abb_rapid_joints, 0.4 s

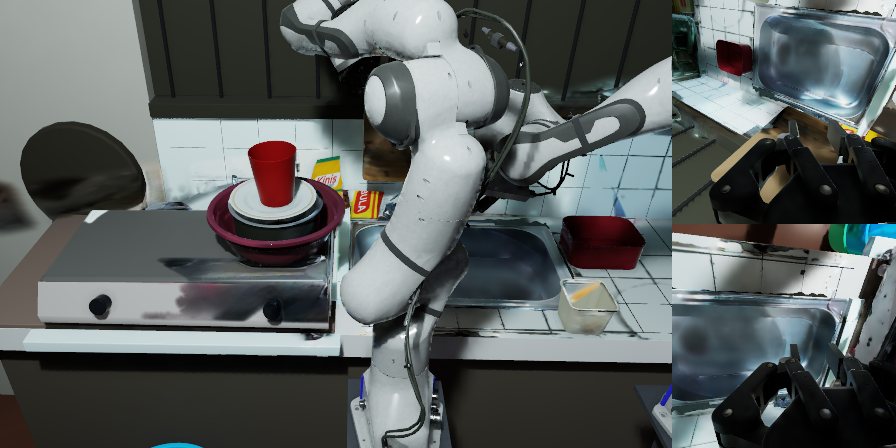R joints 17 -8 38 -133 7 144 45, 321 166 367, 18 25 -95, -11 97 23, 38. L joints 38 -17 -15 -109 -36 91 13, 489 333 598, 19 -50 -85, -13 84 -52, 40. Camera -837 401 1057, 85 3 -53, 3 -100 0
T_ROB_R: MoveAbsJ [17.0,-7.7,38.4,-132.8,7.1,144.4,44.6], vmax, fine, tool0;
T_ROB_R: g_MoveTo 37.8;
T_ROB_L: MoveAbsJ [37.9,-17.0,-14.9,-108.8,-36.4,90.7,13.0], vmax, fine, tool0;
T_ROB_L: g_MoveTo 40.3;

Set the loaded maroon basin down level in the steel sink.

T_ROB_R: MoveAbsJ [16.8,-2.1,39.3,-126.4,4.2,142.7,47.5], vmax, fine, tool0;
T_ROB_R: g_MoveTo 37.7;
T_ROB_L: MoveAbsJ [39.7,-15.1,-10.8,-107.0,-32.9,86.7,18.7], vmax, fine, tool0;
T_ROB_L: g_MoveTo 40.1;
